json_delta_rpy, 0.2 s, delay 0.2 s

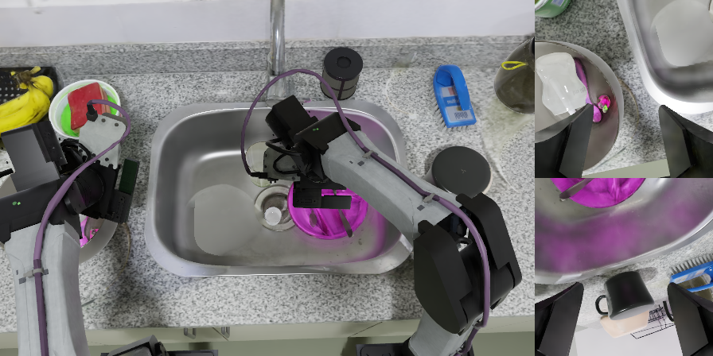R 338 -121 264, 28 -23 -93, 95 -8 30, 86. L 287 295 335, 59 -12 -80, -33 -94 -11, 67. Camera -4 37 1024, 41 -1 -91, -3 -100 0

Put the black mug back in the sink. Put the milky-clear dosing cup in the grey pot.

{"right": {"position": {"x": -5.8, "y": -12.5, "z": 4.1}, "rotation": {"roll": 2.6, "pitch": -0.5, "yaw": -3.5}, "grip": 1.00}, "left": {"position": {"x": 2.3, "y": -20.4, "z": -13.2}, "rotation": {"roll": 0.7, "pitch": 0.7, "yaw": -3.7}, "grip": 0.76}}
